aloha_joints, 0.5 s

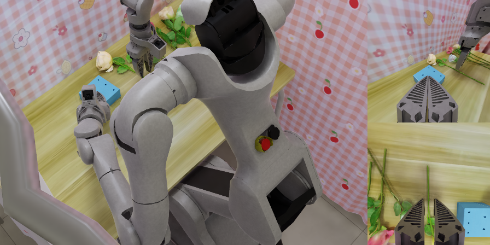R joints 38 -38 -121 -95 -29 31 50, 444 -137 44, 1 1 -100, -12 99 0, 31. L joints 81 20 6 -127 -1 33 -25, 453 68 88, 67 -52 -53, -61 -79 0, 0. Base. Camera -426 523 1356, 39 -39 -84, -70 -71 0
[1.406, 0.355, 0.104, -2.217, -0.022, 0.573, -0.439, 0.00, 0.656, -0.666, -2.119, -1.655, -0.507, 0.544, 0.877, 0.26, 0.000, 0.000, 0.000]

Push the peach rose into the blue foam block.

[1.404, 0.355, 0.109, -2.214, -0.022, 0.570, -0.439, 0.00, 0.650, -0.667, -2.122, -1.654, -0.516, 0.544, 0.871, 0.27, 0.000, 0.000, 0.000]
